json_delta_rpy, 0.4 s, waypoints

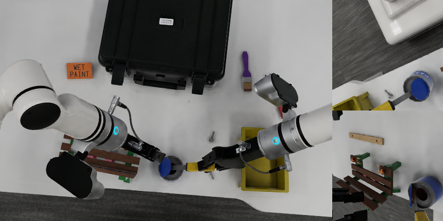R 253 -69 128, -29 71 -65, -3 -68 -73, 16. L 265 43 159, -5 -45 -89, 38 82 -44, 33. Camera 156 3 975, 23 2 -97, 10 -99 0

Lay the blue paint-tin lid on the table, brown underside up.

{"right": {"position": {"x": -0.1, "y": 0.1, "z": 0.7}, "rotation": {"roll": -0.1, "pitch": 0.0, "yaw": 0.0}, "grip": 0.00}, "left": {"position": {"x": -28.3, "y": -34.7, "z": -29.7}, "rotation": {"roll": 14.7, "pitch": -5.9, "yaw": -41.9}, "grip": 0.55}}
